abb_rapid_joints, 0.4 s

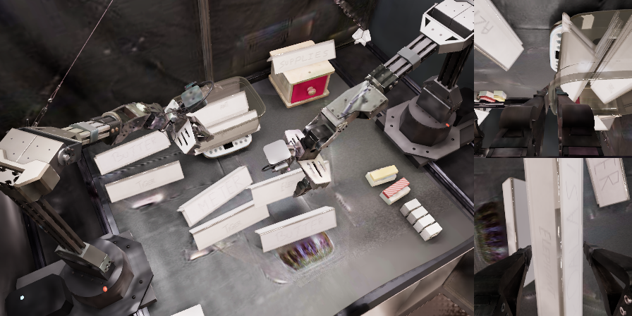R joints 5 12 11 -7 48 14, -16 -3 119, 5 34 -94, 100 -9 1, 62. L joints 44 0 40 -64 33 95, 202 106 119, -5 -71 -70, 100 -7 -1, 3. Camera -388 331 928, 50 -26 -82, -46 -89 0
T_ROB_R: MoveAbsJ [4.6,12.1,11.0,-6.8,47.6,13.9], vmax, fine, tool0;
T_ROB_R: g_MoveTo 61.5;
T_ROB_L: MoveAbsJ [44.0,-0.3,39.6,-63.9,32.8,95.3], vmax, fine, tool0;
T_ROB_L: g_MoveTo 3.0;

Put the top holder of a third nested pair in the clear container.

T_ROB_R: MoveAbsJ [-2.9,10.4,10.7,-5.3,49.5,5.4], vmax, fine, tool0;
T_ROB_R: g_MoveTo 21.2;
T_ROB_L: g_MoveTo 0.0;
